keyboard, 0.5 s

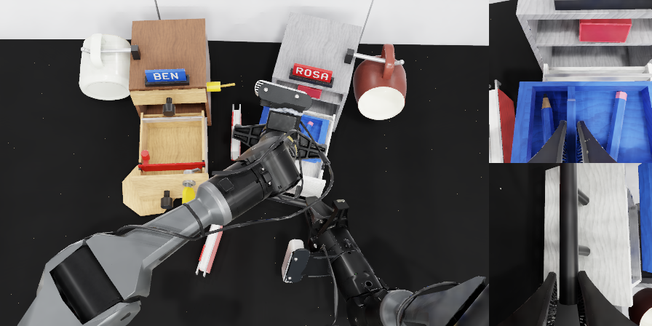R 114 833 283, -31 40 86, 12 -88 46, 13. L 64 767 392, 14 77 62, 97 2 -24, 6. Camera 884, 0 92 40, 100 0 0

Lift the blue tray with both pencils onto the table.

R> x13 L> a58 r28 s4 q6 x6
